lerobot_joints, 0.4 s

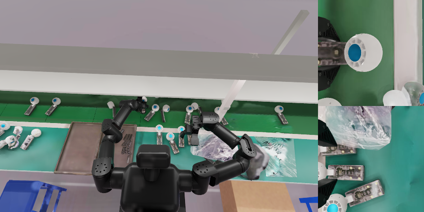R joints -65 -70 67 -115 13 -43 90, 363 -248 127, 9 0 -100, 2 100 0, 61. L joints -70 11 -58 -39 87 52 37, 689 109 15, 45 -1 -89, -2 -100 0, 44. Camera -179 -20 1342, 55 -1 -83, 2 -100 2
{"right_j1.pos": -64.7, "right_j2.pos": -69.9, "right_j3.pos": 66.9, "right_j4.pos": -114.9, "right_j5.pos": 13.4, "right_j6.pos": -43.3, "right_j7.pos": 90.3, "right_grip.pos": 56, "left_j1.pos": -70.4, "left_j2.pos": 11.4, "left_j3.pos": -58.2, "left_j4.pos": -39.2, "left_j5.pos": 87.2, "left_j6.pos": 52.4, "left_j7.pos": 37.4, "left_grip.pos": 41}

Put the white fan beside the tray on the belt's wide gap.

{"right_j1.pos": -64.7, "right_j2.pos": -69.9, "right_j3.pos": 66.9, "right_j4.pos": -114.9, "right_j5.pos": 13.4, "right_j6.pos": -43.3, "right_j7.pos": 90.3, "right_grip.pos": 57, "left_j1.pos": -70.5, "left_j2.pos": 11.2, "left_j3.pos": -58.3, "left_j4.pos": -39.0, "left_j5.pos": 87.0, "left_j6.pos": 52.4, "left_j7.pos": 37.2, "left_grip.pos": 61}
